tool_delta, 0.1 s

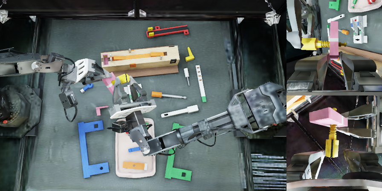R -50 729 235, -36 7 93, -75 -61 -25, 38. L -108 766 259, 79 62 -1, -62 79 0, 16. Camera 993, 1 97 25, 100 -1 0

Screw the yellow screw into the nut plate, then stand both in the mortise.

R500500500500500500502 L500500500500500500484
